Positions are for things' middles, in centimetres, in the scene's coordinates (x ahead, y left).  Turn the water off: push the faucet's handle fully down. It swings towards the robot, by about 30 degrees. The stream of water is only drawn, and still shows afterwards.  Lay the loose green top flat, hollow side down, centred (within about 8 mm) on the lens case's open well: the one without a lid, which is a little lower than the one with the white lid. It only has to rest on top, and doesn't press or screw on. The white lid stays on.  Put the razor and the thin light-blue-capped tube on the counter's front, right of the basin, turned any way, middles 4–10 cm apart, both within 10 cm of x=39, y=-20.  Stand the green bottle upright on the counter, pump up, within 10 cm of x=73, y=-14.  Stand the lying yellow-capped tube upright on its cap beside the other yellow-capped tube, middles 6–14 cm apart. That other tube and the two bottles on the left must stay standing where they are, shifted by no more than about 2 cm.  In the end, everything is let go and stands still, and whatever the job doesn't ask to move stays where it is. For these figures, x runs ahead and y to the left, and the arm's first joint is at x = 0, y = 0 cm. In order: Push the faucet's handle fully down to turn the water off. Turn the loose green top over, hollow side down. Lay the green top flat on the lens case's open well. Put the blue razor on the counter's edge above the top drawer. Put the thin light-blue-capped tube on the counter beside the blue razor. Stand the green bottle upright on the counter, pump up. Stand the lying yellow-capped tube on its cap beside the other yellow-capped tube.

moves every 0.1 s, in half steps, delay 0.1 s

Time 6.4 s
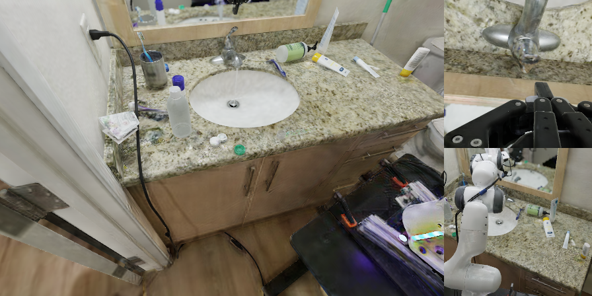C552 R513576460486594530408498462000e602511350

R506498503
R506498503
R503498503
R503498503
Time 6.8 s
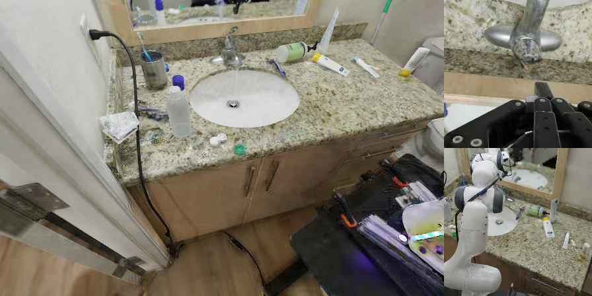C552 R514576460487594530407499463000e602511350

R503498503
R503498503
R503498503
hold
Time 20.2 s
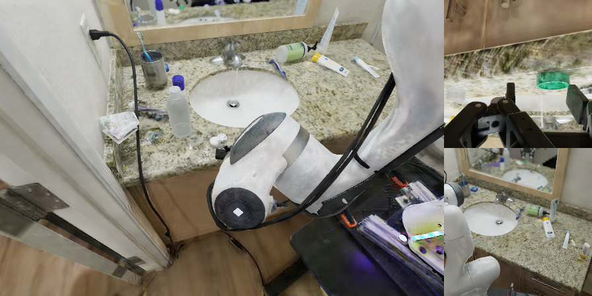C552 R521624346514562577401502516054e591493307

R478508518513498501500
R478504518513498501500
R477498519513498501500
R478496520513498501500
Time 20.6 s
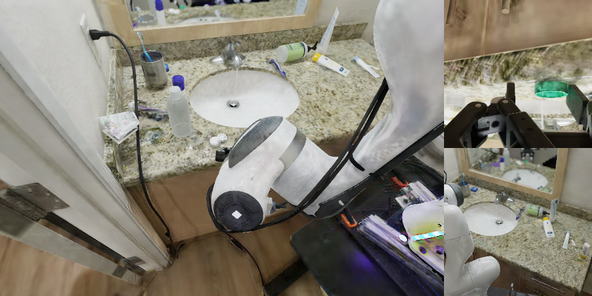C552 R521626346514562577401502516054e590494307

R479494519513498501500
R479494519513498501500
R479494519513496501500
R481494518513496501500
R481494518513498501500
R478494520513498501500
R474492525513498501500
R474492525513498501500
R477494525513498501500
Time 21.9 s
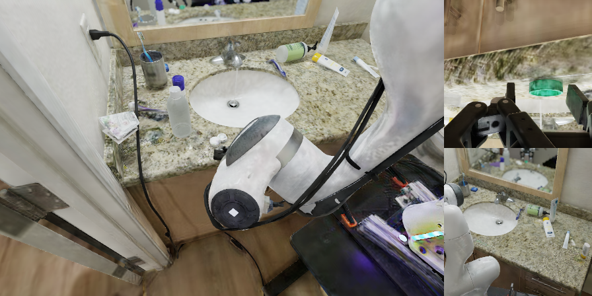C552 R520626347514562577401502516054e589495307

R482496519511498500500
R482496519511498500500
R481494518513498501500
R481494518513498501500
R481494518513498501500
R481494518513498501500
R482494519513498501500
R483496515510498501500
R488498510506498500500
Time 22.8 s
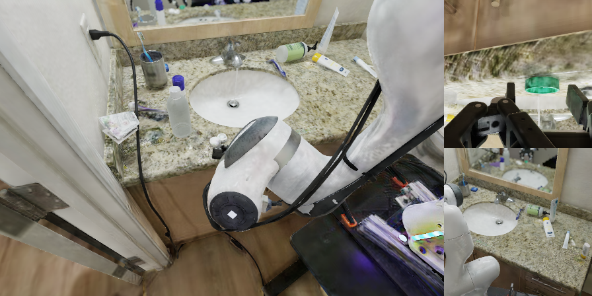C552 R519625348513560579401501516054e589495307

R492498509
R495496509
R496496507
R496496507
R496496507
R496496507
R496496504
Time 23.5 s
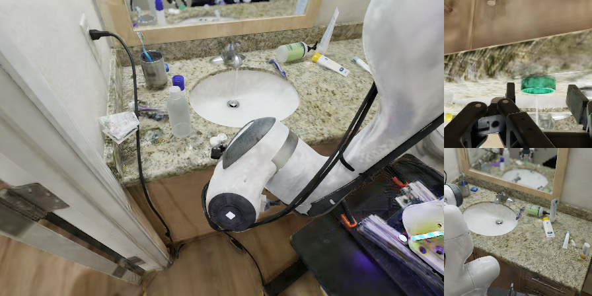C552 R518625349512559580401501515054e588496307

R497498503
hold
R499500501503500500460
R499500501503500500460
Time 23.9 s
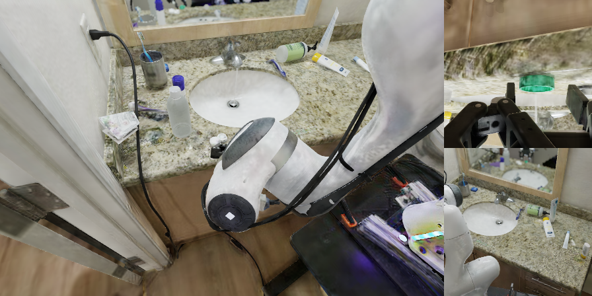C552 R518625350512558580401501515053e588496307

R500500500500500500460
R499500499500500500460
R500500500500500500468
R500500500500500500469
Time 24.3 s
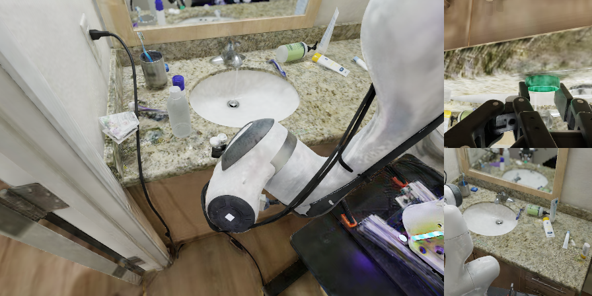C552 R518625350512558581401501515031e588496307

R500480500500500500469
R500460500
R503438511504494501490
R511418521508488500490
R519416535514478497490
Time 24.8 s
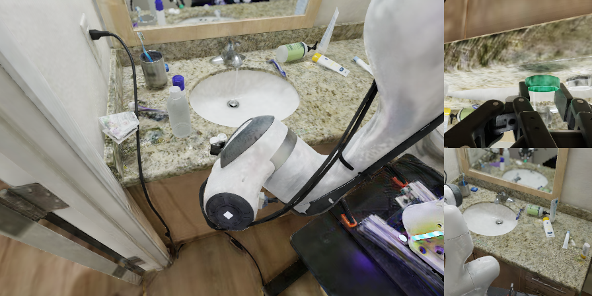C552 R516622351511557582401499514031e589495306

R530422547517472494490
R535440544514474494490
R537456537511476494490
R529472519503472473490
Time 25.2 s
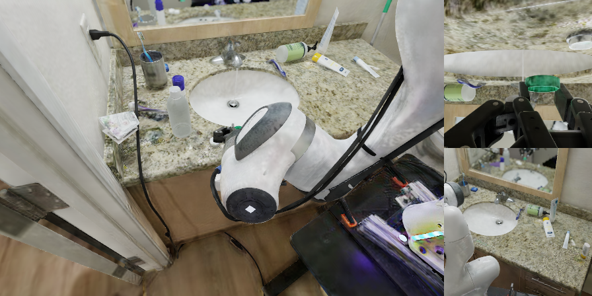C552 R517612357503548588400499504031e594491305

R523484505499466455490
R516492498496452419490
R511494497495440394490
R511496497495432377490
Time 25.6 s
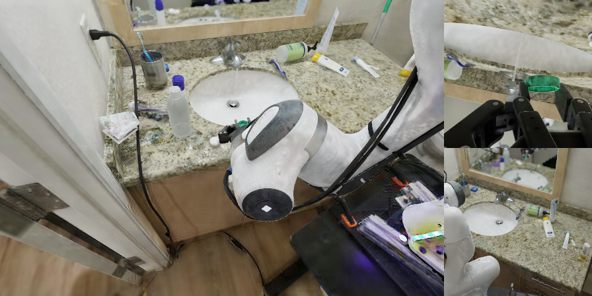C552 R519610359500545590404524488031e597489305

R511496497495430369490
R511496497494428366490
R511496497496428364490
R511496497494428363490
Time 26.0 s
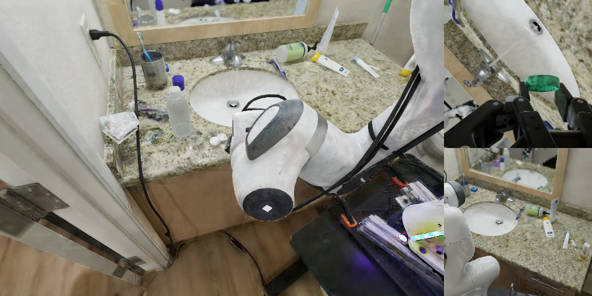C552 R519609360500544590447576463031e597489305

R510496495494428363490
R510498495494428363490
R510498495494428363490
R510498493493428364490
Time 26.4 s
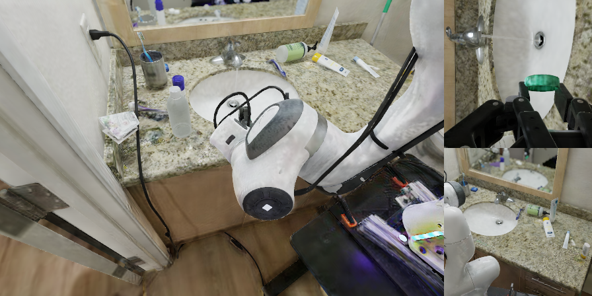C552 R519609360500544590522588458031e597489305

R510500493494428366490
R510500493494430366490
R511500494494430366490
R511500494495438383490
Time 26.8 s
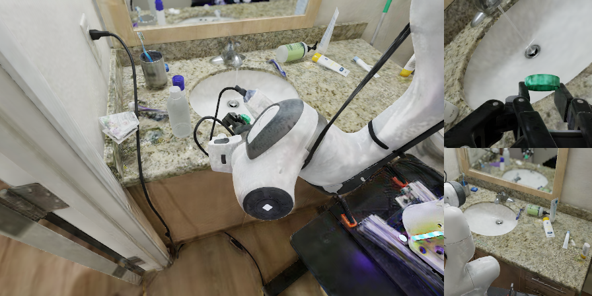C552 R519609360499543590584549477031e597489305

R511500494496448400490
R511516494501466435490
R513532495507482463490
R511548497512490481490
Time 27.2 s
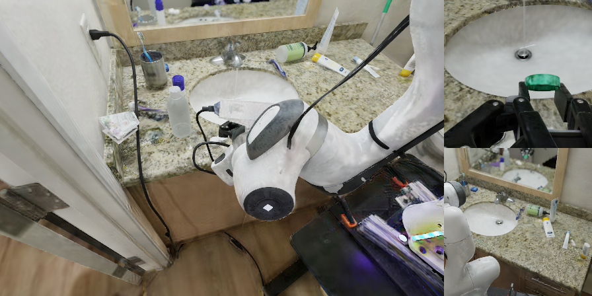C552 R519609360498543590600506499031e596489306

R510556495515496490490
R504554493515498495490
R497540494511500500490
R494532497509500503490
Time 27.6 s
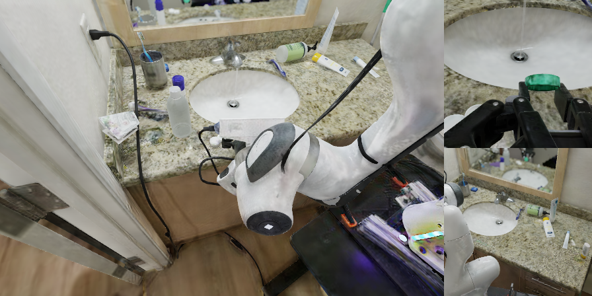C552 R521616360498537593600498503031e591494306

R494524500
R497520503
R497518503
R499518501
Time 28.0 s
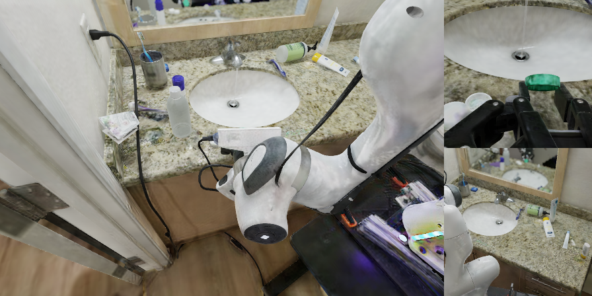C552 R520620359498534594600498503031e587497307

R499518501
R500518500
R500512500
R501508501
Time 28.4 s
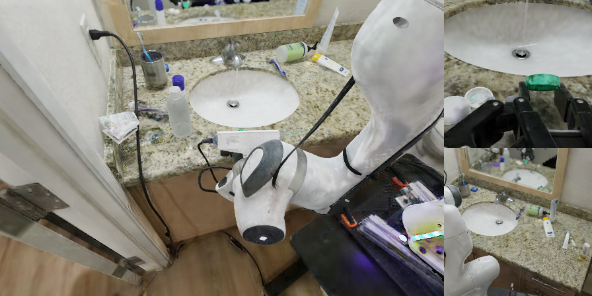C552 R520623359498534594600498503031e585499307

hold
hold
R500500500500502503533
R501500499500502503533
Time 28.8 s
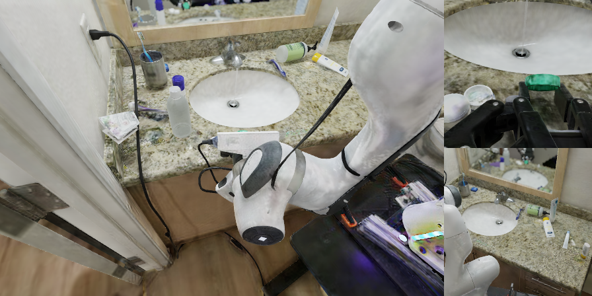C552 R520623359498534594600498503031e585499307

R501500499500502503533
R503502500501500501525
R503502500501500501515
R503502500501500501506
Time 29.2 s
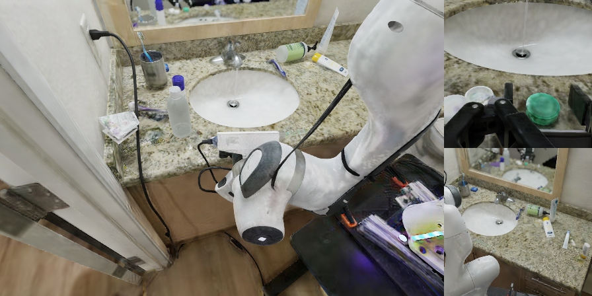C552 R520623359498534594600499503061e584499307

hold
hold
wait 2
R501500499492498500500
R501500499484496496500
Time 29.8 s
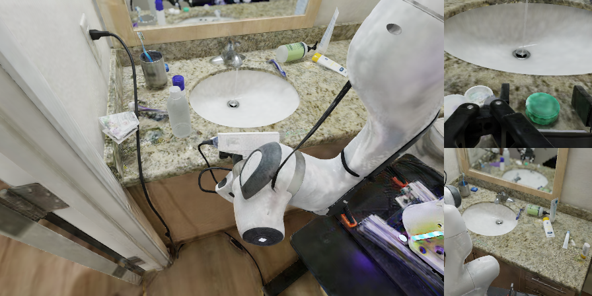C552 R520623359498533594600499503064e584499307

R501500499471490492500
R503498497459486489500
R506490500451482485500
R513486498447480483500
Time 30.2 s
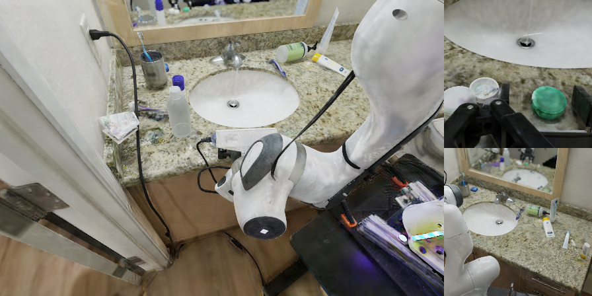C552 R518625359495543590600497506064e587497309

R517484494444478483500
R521484487444480483500
R521484481444480483500
R518482478444478483500
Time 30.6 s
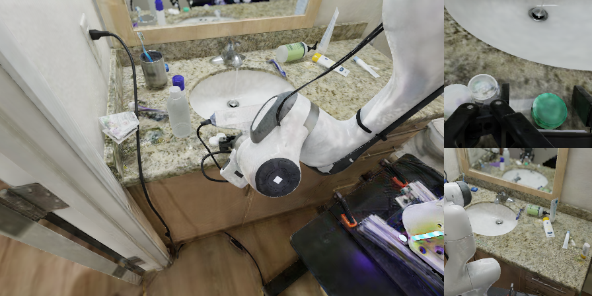C552 R518625361491564576598493517064e596491313

R515484478444478483500
R512482478446478485500
R508482480446476488500
R504482479446476488500
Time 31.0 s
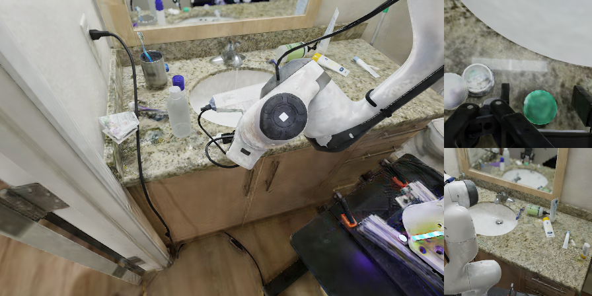C552 R519625360493582557596490527064e603487316

R502480480446476490500
R499480480447476492500
R497478483449474493500
R492476485447474495500
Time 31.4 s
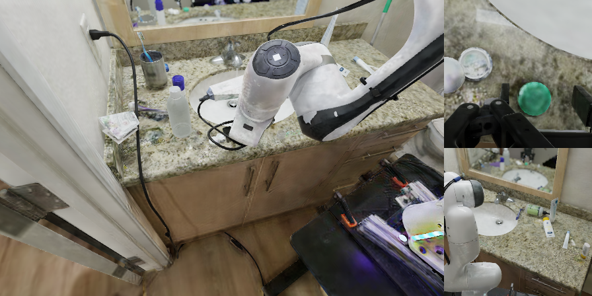C552 R521626358497595532592490537064e607486319

R488476489452476496500
R489480495456478494500
R486492495467482497500
R483502495475486501500
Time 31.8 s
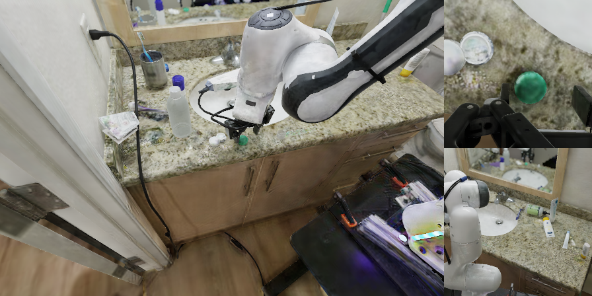C552 R522624357501599510588495547064e610486323

R481508493482490502500
R484510493486492503500
R483508495489494503500
R483502498492496506500
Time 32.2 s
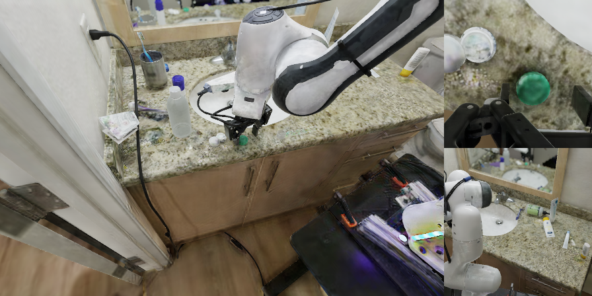C552 R522626357502600504586496551064e609488326

R484496499493496504500
R484490502495496506500
R484488502495496506500
R484486502495496506500
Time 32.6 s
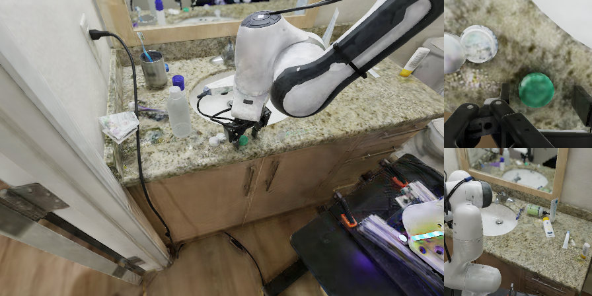C552 R522628356502600502586497551064e608489328

R484488502495496506500
R484488502495496506500
R486488500495496506500
R486488500495496506500
R486486500495496506500
R486486500495496506500
R486486500495496506500
R487486502495498506500
R487486502495498506500
R489488503496498504500
R490490502496496504500
R490492499
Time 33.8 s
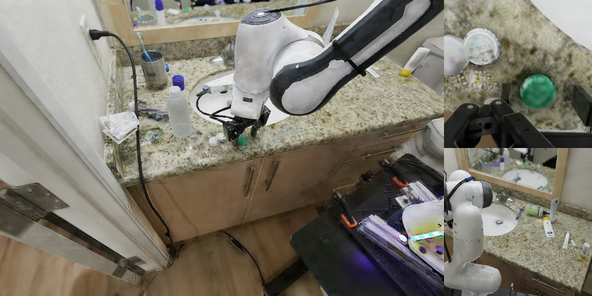C552 R521627357502600502586498551064e609489328

R492492500
R492492500
R492492500
R492492500
R492492500
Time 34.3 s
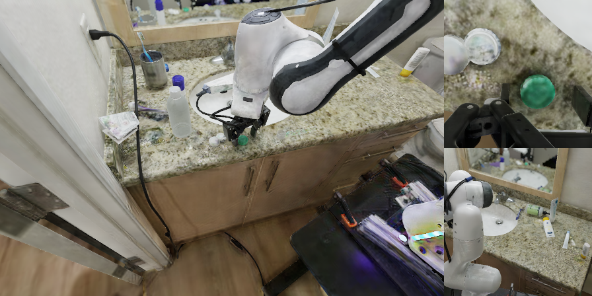C552 R521627357501600501586498552064e609489328

R492494500
R494496500
hold
hold
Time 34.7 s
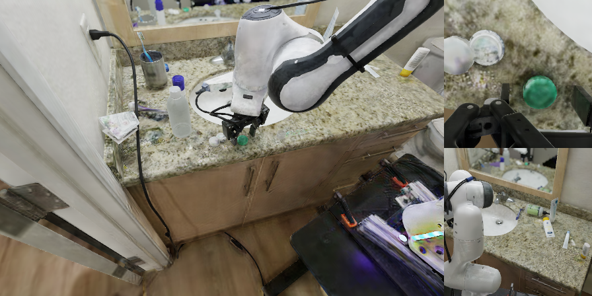C552 R520626357500600500585500552064e609489328

hold
R500500500500500500460
R500500500500500500460
R500500500501500501460
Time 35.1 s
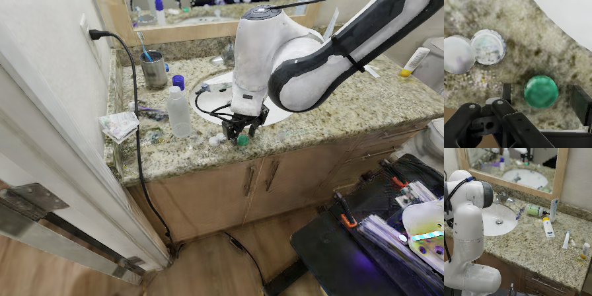C552 R520626356500600500585500553056e609489328

R500500500501500501460
R500500500501500501460
R500500500500500500468
R500500500500500500468
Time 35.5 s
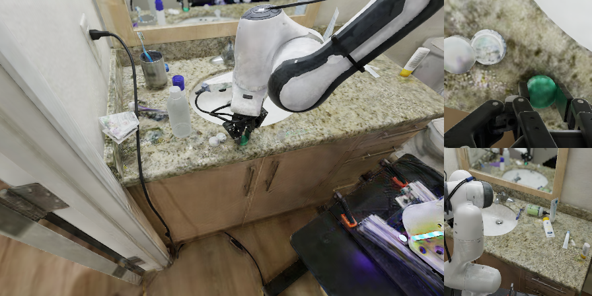C552 R520626356500600500585500553032e609489328

R500480500500500500468
R500460500
R497438503501508499490
R499420504504514498490
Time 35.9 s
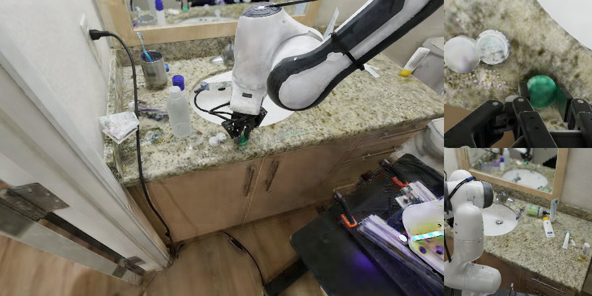C552 R519625356499600499585501552032e610488328

R492428506504526498490
R487444505504536498490
R482466505503546497490
R477484504501550496490
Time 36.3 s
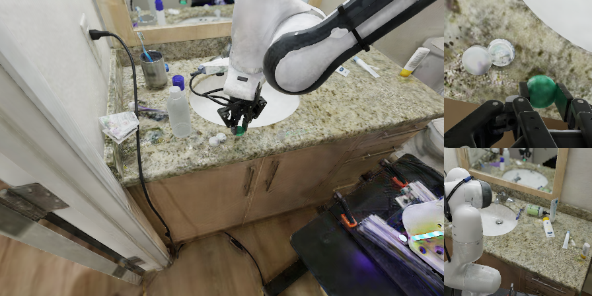C552 R516616357498600499590502543032e611486325

R472494504501554496490
R466500504501554496490
R465506505501552496490
R468506508501548496490
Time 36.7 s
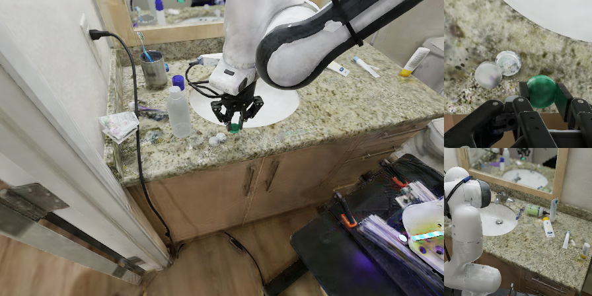C552 R512614357498600500598502520032e610487325

R473506508501542496490
R478506509501536496490
R479504511501534496490
R480504509503532497490
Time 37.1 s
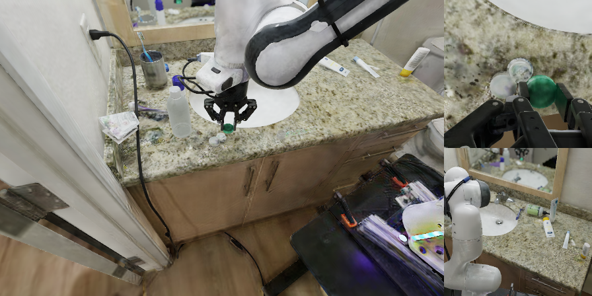C552 R508615358499600499600501502032e607489326

R482502508503530497490
R486502506504526496490
R490502505504520496490
R495502506504514496490
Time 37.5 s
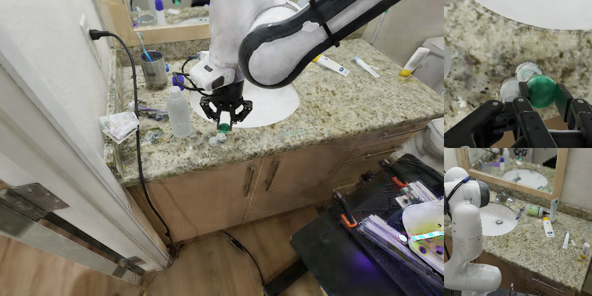C552 R506615358498600499599502490032e605490327

R497500506504510496490
R500500506504508496490
R502500507504506496490
R503500506504506496490
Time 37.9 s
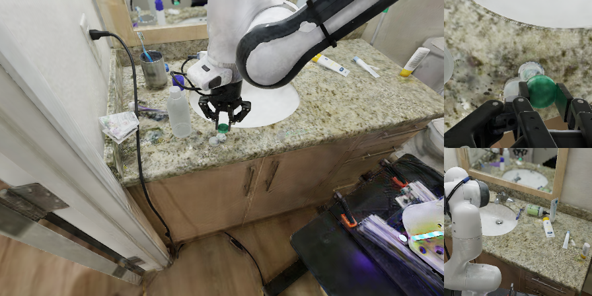C552 R505615358499600499599501488032e605491327

R503500506504506496490
R503500506504506496490
R500500506504506496490
R500500506504506496490
R500500506
R502500504
R502500504
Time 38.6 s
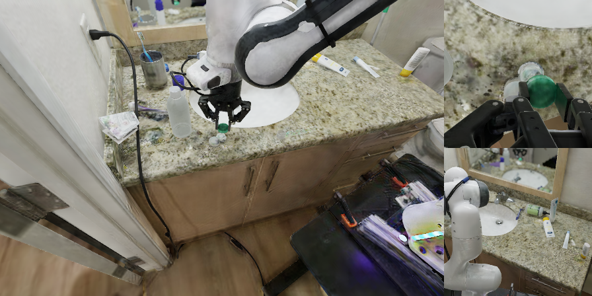C552 R505615358499600499599501486032e604491327

R502500504
R502500504
R502500504
R502500504
R500500506
R500500506
R500500506
